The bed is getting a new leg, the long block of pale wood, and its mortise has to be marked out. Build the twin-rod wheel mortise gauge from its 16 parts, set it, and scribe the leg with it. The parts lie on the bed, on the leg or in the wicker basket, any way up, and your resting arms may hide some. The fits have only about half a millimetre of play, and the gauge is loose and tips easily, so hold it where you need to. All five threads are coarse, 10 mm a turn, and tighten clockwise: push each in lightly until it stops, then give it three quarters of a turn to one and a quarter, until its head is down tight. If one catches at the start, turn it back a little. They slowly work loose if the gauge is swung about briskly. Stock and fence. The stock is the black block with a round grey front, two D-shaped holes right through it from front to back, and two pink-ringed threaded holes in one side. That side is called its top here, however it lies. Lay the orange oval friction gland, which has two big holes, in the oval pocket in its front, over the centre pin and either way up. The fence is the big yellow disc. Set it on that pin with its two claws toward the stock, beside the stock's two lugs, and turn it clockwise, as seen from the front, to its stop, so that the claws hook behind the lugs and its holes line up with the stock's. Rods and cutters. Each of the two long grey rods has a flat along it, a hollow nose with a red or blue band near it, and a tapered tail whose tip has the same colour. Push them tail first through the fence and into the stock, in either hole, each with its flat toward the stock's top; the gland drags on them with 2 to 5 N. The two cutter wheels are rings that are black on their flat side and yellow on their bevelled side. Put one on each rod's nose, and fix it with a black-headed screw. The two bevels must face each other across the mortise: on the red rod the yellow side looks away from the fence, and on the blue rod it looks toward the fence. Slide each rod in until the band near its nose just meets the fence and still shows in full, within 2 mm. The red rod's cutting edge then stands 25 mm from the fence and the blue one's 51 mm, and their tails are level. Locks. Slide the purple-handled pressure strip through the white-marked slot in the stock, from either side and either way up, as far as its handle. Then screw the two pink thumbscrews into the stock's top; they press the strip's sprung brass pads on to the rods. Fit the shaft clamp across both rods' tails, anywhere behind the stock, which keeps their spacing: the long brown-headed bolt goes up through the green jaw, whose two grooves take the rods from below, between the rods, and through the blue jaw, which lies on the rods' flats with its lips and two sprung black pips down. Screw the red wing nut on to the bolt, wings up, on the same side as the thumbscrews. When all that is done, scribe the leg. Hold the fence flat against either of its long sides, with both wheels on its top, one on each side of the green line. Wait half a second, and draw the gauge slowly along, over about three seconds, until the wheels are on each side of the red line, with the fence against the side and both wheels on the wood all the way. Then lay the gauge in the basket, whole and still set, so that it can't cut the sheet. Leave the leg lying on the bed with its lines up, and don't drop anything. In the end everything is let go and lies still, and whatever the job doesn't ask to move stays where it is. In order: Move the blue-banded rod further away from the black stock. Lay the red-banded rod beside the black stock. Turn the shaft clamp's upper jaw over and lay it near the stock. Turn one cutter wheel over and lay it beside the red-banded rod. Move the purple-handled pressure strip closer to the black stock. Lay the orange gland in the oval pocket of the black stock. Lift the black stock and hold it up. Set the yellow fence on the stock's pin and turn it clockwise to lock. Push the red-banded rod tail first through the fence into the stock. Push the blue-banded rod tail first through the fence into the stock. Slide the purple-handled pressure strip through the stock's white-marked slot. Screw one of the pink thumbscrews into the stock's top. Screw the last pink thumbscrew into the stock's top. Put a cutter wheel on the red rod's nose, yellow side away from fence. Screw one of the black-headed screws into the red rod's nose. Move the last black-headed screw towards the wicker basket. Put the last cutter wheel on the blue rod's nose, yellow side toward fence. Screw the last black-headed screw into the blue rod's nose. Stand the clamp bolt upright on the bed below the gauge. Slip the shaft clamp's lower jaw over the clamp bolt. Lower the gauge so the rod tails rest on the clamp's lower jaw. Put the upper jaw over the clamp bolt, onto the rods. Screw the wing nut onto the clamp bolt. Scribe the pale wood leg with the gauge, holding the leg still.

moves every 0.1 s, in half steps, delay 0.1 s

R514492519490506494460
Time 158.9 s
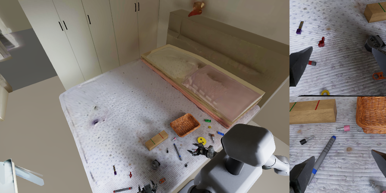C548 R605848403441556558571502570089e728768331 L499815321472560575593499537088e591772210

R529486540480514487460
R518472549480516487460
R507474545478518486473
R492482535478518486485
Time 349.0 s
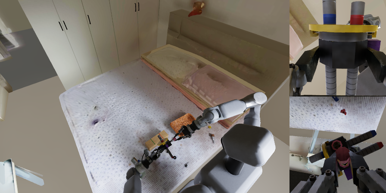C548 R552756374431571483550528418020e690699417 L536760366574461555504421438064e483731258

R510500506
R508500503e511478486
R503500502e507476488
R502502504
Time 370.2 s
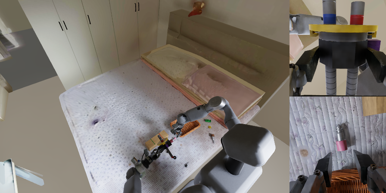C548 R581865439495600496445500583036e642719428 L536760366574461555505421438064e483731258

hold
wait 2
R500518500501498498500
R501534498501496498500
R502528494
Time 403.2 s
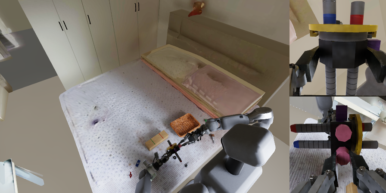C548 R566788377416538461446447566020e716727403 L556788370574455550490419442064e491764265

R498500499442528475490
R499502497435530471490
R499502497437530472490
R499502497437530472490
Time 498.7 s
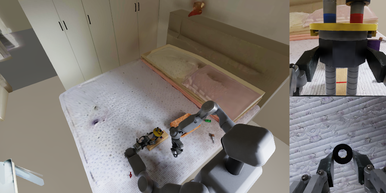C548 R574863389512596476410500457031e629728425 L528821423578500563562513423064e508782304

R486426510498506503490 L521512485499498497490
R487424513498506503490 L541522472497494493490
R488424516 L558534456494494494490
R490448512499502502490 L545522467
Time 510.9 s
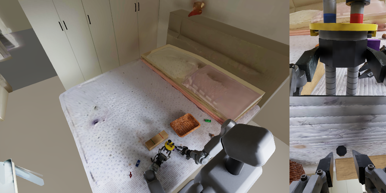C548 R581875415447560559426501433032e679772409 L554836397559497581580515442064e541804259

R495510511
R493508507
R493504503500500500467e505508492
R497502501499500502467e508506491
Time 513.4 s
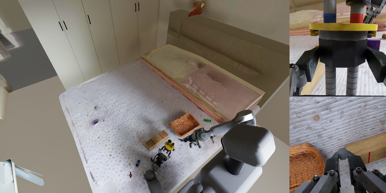C548 R588844418463587532415482451015e699746412 L554836397559497581580515442064e541804259

R477412514471512498490
R472418511471512498490e485492512
R469422511471514498490e477498514
R463426503471514498490
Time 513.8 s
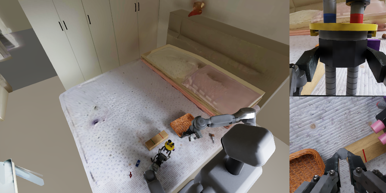C548 R585827416470595509409475467015e697742415 L554836397559497581580515442064e541804259

R461428501472512496490
R457432497469512497490
R454436494469514497490
R453438489469514497490
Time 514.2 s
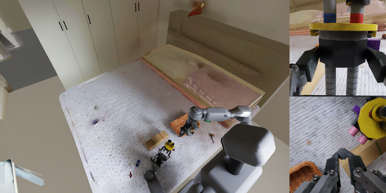C548 R580817413474596489406473481015e690741418 L554836397559497581580515442064e541804259

R449440484469512497490e443474526
R443446481468512494490e438468527
R442452480469514492490
R447466479474512496490
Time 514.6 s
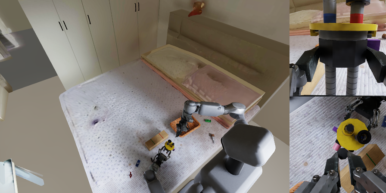C548 R570804407477590464403475499015e678738424 L554836397559497581580515442064e541804259

R459480483481508497490
R466486486485506498490e469472511
R471488489488504500490e476462511
R484492499496502500490
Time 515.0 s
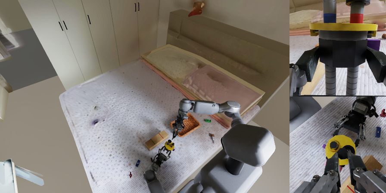C548 R562801402477584452403478508015e669737426 L554836397559497581580515442064e541804259

R488500500
R489506498
R489508498e490474505
R490510496e490468505
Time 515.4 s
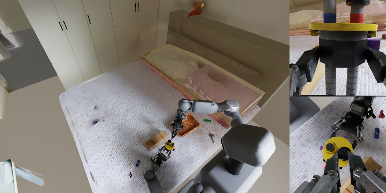C548 R559802401476584450403478510016e667734427 L554836397559497581580515442064e541804259

R494508501
R493506500
R493502500
R497498501e496486502
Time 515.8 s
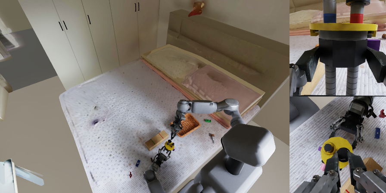C548 R558804401477584451403478509016e666731427 L554836397559497581580515442064e541804259

Re497486501
R499496502
R497494501
R497494501
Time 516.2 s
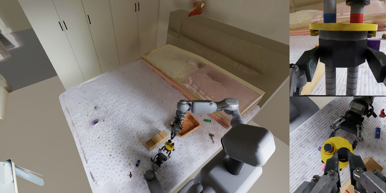C548 R558804401477584451403478509016e665730427 L554836397559497581580515442064e541804259

R497496501
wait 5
R498502499492500497490
R498504496485500493490
R497512501492500495490
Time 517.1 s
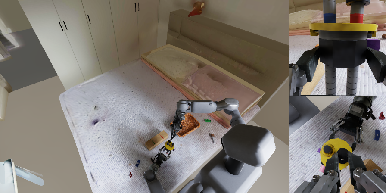C548 R558803400477582448403479509016e664729428 L554836397559497581580515442064e541804259

R496516502e489486502
R498518499e492480502
R501516503
R499514502
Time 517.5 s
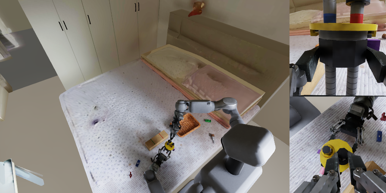C548 R557806400479581446402481510016e662728428 L554836397559497581580515442064e541804259

R499514502
R500512500
R503508499e497490501
R500504500e497488501
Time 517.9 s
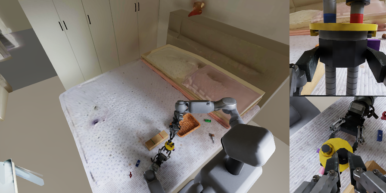C548 R557807400478581446402481510016e661728428 L554836397559497581580515442064e541804259

R501502503
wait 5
R501502498
R502500497
R501502498
hold
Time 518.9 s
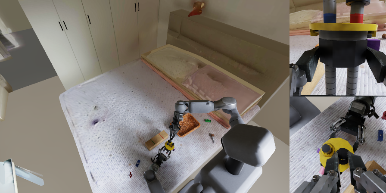C548 R557808400479581446402481510016e661727428 L554836397559497581580515442064e541804259

R502504501e497482501
R499504502e494480501
R499502502
hold
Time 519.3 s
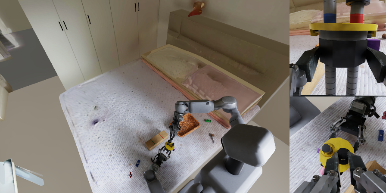C548 R557808400479581446402481510016e660725428 L554836397559497581580515442064e541804259

R500502500
hold
R500502500e497484501
R500504500e496482500
hold
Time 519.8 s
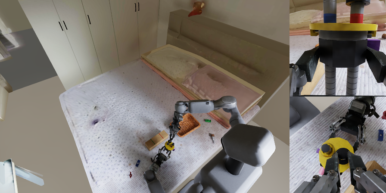C548 R557809400478581446402481510016e660724428 L554836397559497581580515442064e541804259

R500502500
R497500501
R496502500
hold
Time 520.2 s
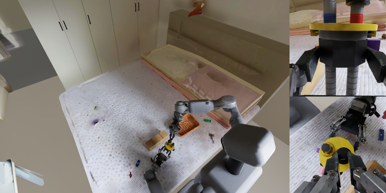C548 R557809400479581446402481510016e659723428 L554836397559497581580515442064e541804259

R499502497
R501504498e497488501
R501504498e497486501
R500500500
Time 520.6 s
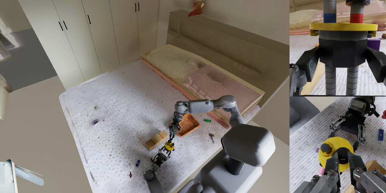C548 R556810400478581446402481510016e659722428 L554836397559498581580515442064e541804259

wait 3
R503498499
R503496499
R502498501
hold
R499502502
hold
R498502499
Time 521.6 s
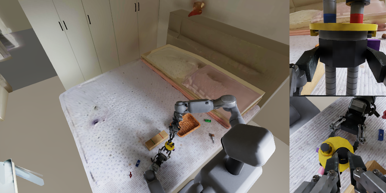C548 R556810400479581446402481510016e658721428 L554836397559497581580515442064e541804259

hold
R501504498
R502504497e500490500
R503504499e498488499
hold
R502502501
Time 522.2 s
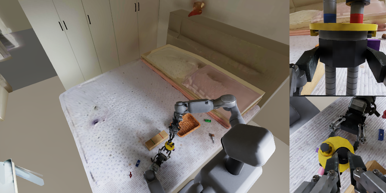C548 R556810400479581446402481510016e658720428 L554835397559497581580515442064e541804259

R499502502
hold
R497502501
R499504497
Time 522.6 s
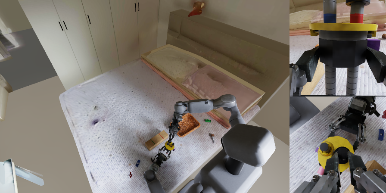C548 R556810400479581446402481510016e657720428 L554835397559497581580515442064e541804259

R500504496
R502504497
R504504498
R503506499
R502506501
R500506500
R499506502
R498506499
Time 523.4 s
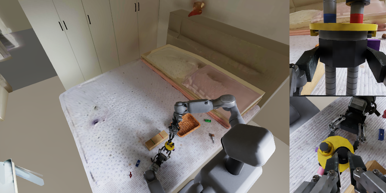C548 R556811400479581446402481510016e657720428 L554836397559497581580515442064e541804259

R499504497
R501504498
R501506498
R501504498
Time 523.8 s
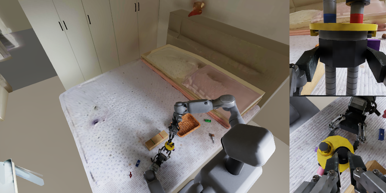C548 R556812400479581446402481510016e657720428 L554836397559497581580515442064e541804259

hold
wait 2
R501502498500500500518
R500502500500500500518
R500500500500500500515
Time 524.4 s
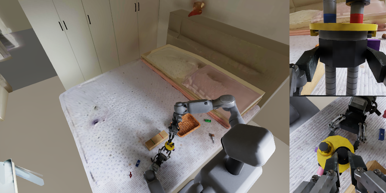C548 R556812400479581446402481510022e657720428 L554836397559497581580515442064e541804259

R501500503500502500506
hold
hold
hold
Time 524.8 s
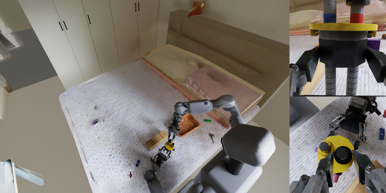C548 R556812400478581446402481510032e657720428 L554836397559497581580515442064e541804259

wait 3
R500498500514502500500
R500498500528504497500
R501490491533504497500
R500490493534504498500
R503490492533502497500
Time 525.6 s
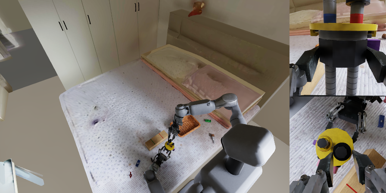C548 R556813401478591465402481512032e658715428 L554836397559497581580515442064e541804259

R503490492533502497500
R501492491535504496500
R501492491534504495500
R502494489528456501500e481482497
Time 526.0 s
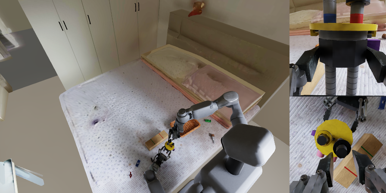C548 R556812402480597490403481512032e656709427 L554836397559497581580515442064e541804259

R500496493523408505500e494490498
R502500497518400505500
R502500501518402505500
R501498503521400504500
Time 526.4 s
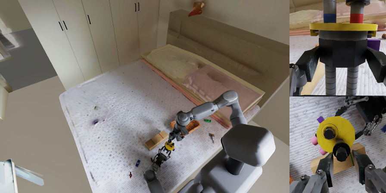C548 R556811400480598494416480449032e654706427 L554836397559497581580515442064e541804259

R501498503521400504500
R501498498518400505500e489476495
R499500497518402505500e455392467
R507500504522402502500
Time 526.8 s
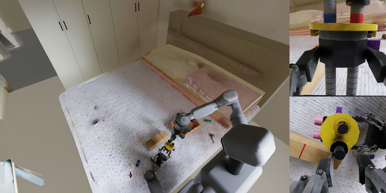C548 R555811399479598493475488404032e652702426 L554836397559497581580515442064e541804259

R513498513528392501500e451396457
R518498513528384501500e462424462
R516500508528378501500e461432461
R517500506531372500500e460434458
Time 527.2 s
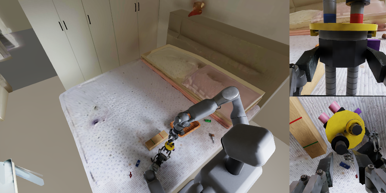C548 R554811400478597494540504408032e644685419 L554836397559497581580515442064e541804259

R520502506531372500500e464442460
R518502505529378499500e469456466
R513500506523394501500
R504498505512446500500
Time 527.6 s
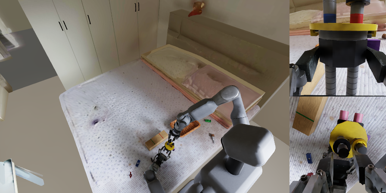C548 R555811400480598495595518476032e638676413 L554836397559497581580515442064e541804259

R503498507504490500500
R497498505502500501467
R498498503500500500467
R498498503500500500478
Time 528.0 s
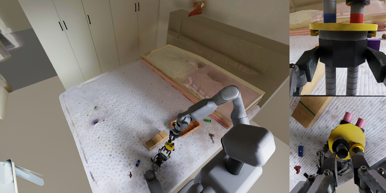C548 R556811400481598495598519490019e637674412 L554836397559497581580515442064e541804259

R498500503502500501485
R499500502502500501485
R499500502500500500485
hold
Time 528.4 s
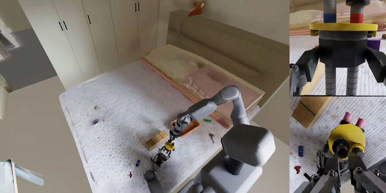C548 R556811400480598495598519490016e637674412 L554836397559497581580515442064e541804259

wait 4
R500502500
R498502499494526498490
R498502499488554497490
R498502499486560496490
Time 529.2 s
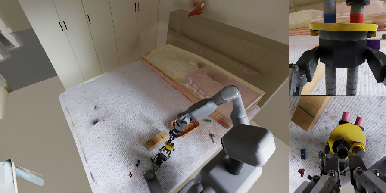C548 R556811400481598495595518476016e637675412 L554836397559497581580515442064e541804259

R498502499486560496490
R498502499488562497490e521532523
R498502499487562499490e520530520
R497502498485560498490
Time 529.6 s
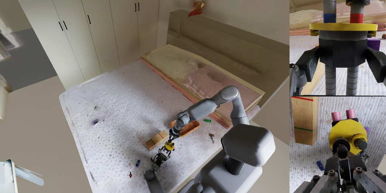C548 R555811400481598494574511434016e640680416 L554836397559497581580515442064e541804259

R498502499485560498490
R498502499485560498490
R498502499485560498490e501498498
R497500498485560498490e490482489
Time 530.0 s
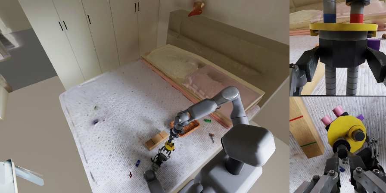C548 R555812401480598493536500407016e644685419 L554836397559497581580515442064e541804259

R499500502489558495490
R499500502488558497490
R497500501488558497490e488476485
R499500502487560499490e482468479
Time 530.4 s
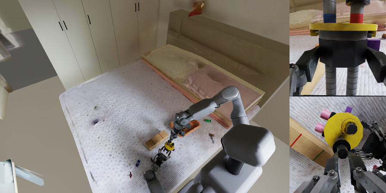C548 R555812401479597492490490401016e642683418 L554836397559497581580515442064e541804259

R501498503488560497490
R502498501488560497490
R500500500488560497490
R500500500488560497490
